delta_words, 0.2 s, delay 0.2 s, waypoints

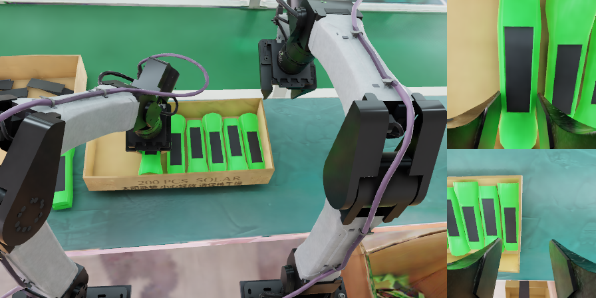R 169 530 520, -4 89 45, 100 0 9, 57. L -103 655 443, -4 88 46, 100 1 7, 40. Camera 718, 8 82 57, 100 -9 0

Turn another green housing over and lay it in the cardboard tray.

R tipnear 1 open 1 L right 8 down 12 tipnear 1 ccw 1 close 12
